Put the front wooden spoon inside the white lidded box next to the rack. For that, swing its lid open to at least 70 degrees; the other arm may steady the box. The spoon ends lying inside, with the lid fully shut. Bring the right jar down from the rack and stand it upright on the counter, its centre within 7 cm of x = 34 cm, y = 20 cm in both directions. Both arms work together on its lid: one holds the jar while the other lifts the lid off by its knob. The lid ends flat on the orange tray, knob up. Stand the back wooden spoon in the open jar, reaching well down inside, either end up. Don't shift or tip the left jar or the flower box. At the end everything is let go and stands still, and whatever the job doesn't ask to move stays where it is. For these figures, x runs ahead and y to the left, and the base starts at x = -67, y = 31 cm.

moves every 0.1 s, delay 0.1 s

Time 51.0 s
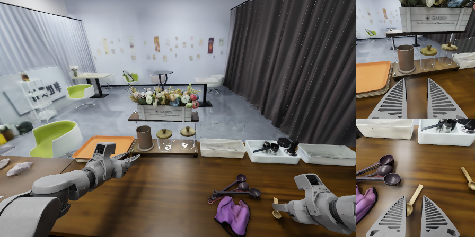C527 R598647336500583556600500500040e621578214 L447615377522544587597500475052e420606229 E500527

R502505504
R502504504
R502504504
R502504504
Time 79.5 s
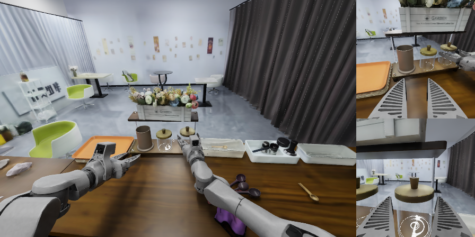C527 R509624433487506599599500513109e562606275 L444615378522544587597500475052e417606229 E500527

R498498503
R497498503
R497498503
R498498503
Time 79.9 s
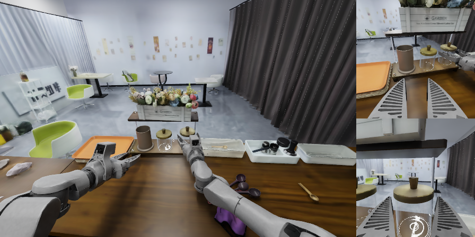C527 R509624434488506599599500512109e561605276 L444615378522544587597500475052e417606229 E500527

R498497503
R498497502
R498498501
R498498500
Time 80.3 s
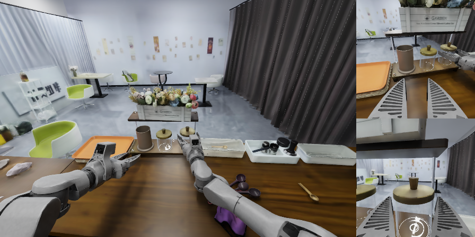C527 R509624435487506599599500513109e561605276 L444615378522544587597500475052e417606229 E500527

R498498500
R498498500
hold
hold
hold
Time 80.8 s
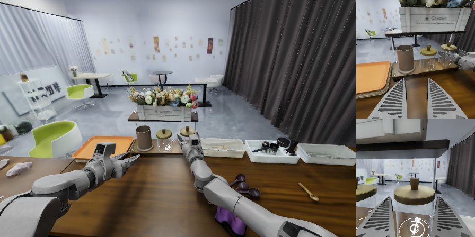C527 R509624435487505599599499513109e561605276 L444615378522544587597500475052e417606229 E500527

hold
R500500500500500500494
R500500500500500500494
R500500500500500500488
R500500501500500500488
R500500501500500500488
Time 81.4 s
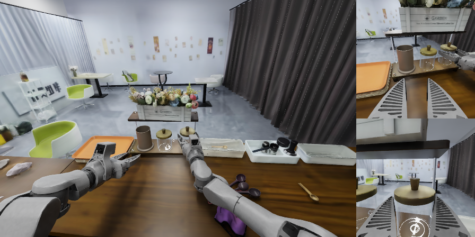C527 R509624435487505599599499513094e561605276 L444615378522544587597500475052e417606229 E500527

R500500500500500500488
R500500500500500500494
R501500500500500500494
R501495498500500500494 L504500500500502500500
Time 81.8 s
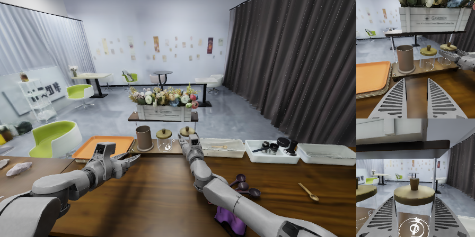C527 R509624435487505599599499513094e562605276 L444615378522544587597500475052e417605230 E500527

R501490495500500500504 L508500500499503501500
R503490493 L510500501499504501500
R505496490 L512500501499504500500
R506501487 L513500501499505500500
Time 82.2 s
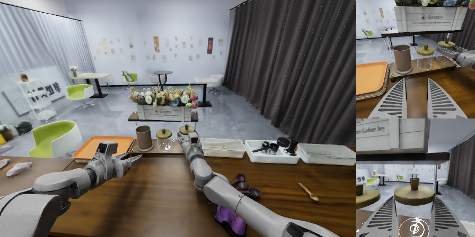C527 R508619432486504599599499514094e564606274 L447615378526545585596500471052e415605231 E500527

R505505489 L510500501500504500500
R505505489 L509500501500504501500
R504503487 L513500501499504501500
R504503489 L511500501499503501500
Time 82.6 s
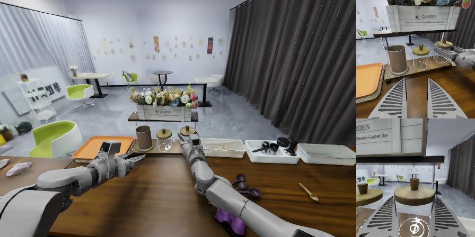C527 R509619428487504599599499514094e567607271 L452615378530546583594501466052e413604233 E500527

R502504488 L510500501499504500500e490495507
R501503486 L511500501499505500500e488494507
R501503488 L506500502500503501500
R500504488 L509499501500503501500
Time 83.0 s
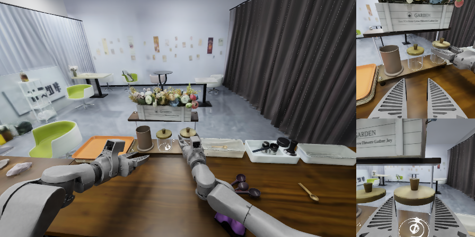C527 R509619423487505599599500513094e569608268 L455615379534547581592501461052e410602236 E500527

R498504486499499500500 L512499501499504501500
R498504488 L510500501499504501500
R498504488 L510500501499504500500
R497504487 L512500501499505500500
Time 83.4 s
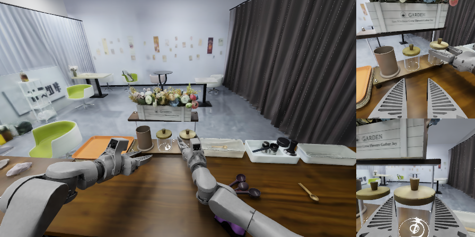C527 R508619419486505599599500514094e571609265 L459615379537549579590501457052e408601239 E500527

R497504489 L510500501499504500500e490493507
R497504489 L509500501499503501500
R497504486 L509500502500504502500
R497503488500499500500 L508500501500503501500
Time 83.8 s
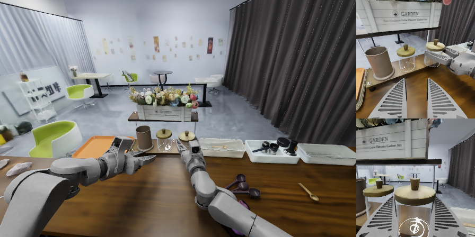C527 R506619414486505599599500514094e571609262 L464615379541550576588501452052e405599242 E500527

R497504489 L509499501499504500500
R496502487 L512499501499505500500
R497502489 L509500501499503501500
R498503489 L510500501499503501500
